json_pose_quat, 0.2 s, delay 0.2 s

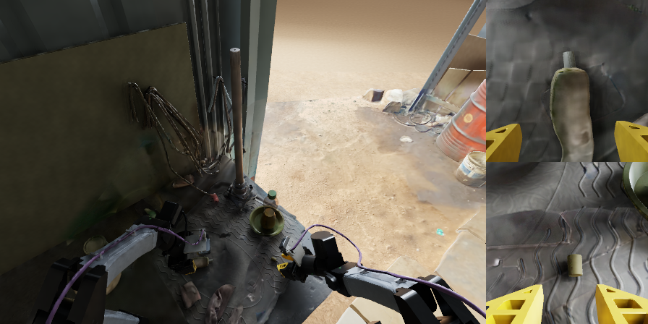R 238 -109 39, 32 70 -64, 90 -43 -2, 33. L 232 189 58, 7 -42 -90, -99 -15 -1, 60. Camera -95 25 867, 69 2 -73, 4 -100 2
{"right": {"position": [0.238, -0.109, 0.039], "rotation": [0.236, -0.768, -0.478, -0.356], "gripper": 0.033}, "left": {"position": [0.232, 0.189, 0.058], "rotation": [0.139, 0.740, -0.636, 0.168], "gripper": 0.060}}

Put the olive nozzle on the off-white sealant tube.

{"left": {"position": [0.229, 0.191, 0.057], "rotation": [0.141, 0.743, -0.635, 0.156]}}
